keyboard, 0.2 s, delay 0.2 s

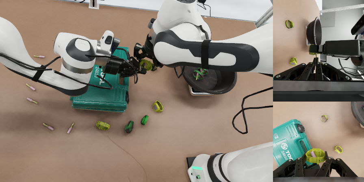R 171 645 438, 0 100 -1, 94 0 -34, 62. L 157 640 403, 98 21 3, 21 -98 0, 6. Camera 851, 18 89 43, 98 -20 0

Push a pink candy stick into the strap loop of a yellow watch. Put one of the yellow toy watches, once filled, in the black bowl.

R> x40 L> f3 z17
